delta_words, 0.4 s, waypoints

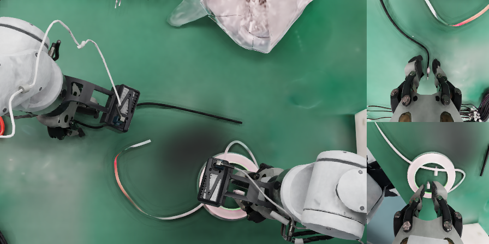R 225 847 62, -28 96 8, 27 0 96, 17. L -52 853 180, 31 95 -9, -27 0 -96, 23. Camera 866, 14 97 21, 99 -15 0

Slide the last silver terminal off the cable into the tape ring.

R left 1 up 10 away 3 tipaway 0 open 1 L left 2 up 4 tipaway 0 open 1
